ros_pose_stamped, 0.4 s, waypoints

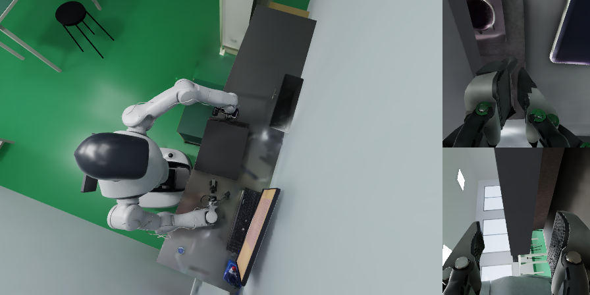R 390 -42 65, 2 100 -8, -2 -8 -100, 61. L 490 435 97, 0 -1 -100, 23 97 -1, 0. Camera 447 -107 1373, -1 23 -97, 100 3 0
right_pose: {position: {x: 0.3900, y: -0.0419, z: 0.0651}, orientation: {x: -0.735, y: 0.016, z: -0.001, w: 0.677}}
right_gripper: {position: 0.0611}
left_pose: {position: {x: 0.4897, y: 0.4350, z: 0.0966}, orientation: {x: -0.115, y: -0.993, z: 0.004, w: 0.000}}
left_gripper: {position: 0.0000}

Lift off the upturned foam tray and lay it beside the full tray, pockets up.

right_pose: {position: {x: 0.3902, y: -0.0413, z: 0.0655}, orientation: {x: -0.735, y: 0.015, z: -0.001, w: 0.678}}
right_gripper: {position: 0.0600}
left_pose: {position: {x: 0.4912, y: 0.4688, z: 0.1456}, orientation: {x: -0.112, y: -0.994, z: 0.001, w: -0.002}}
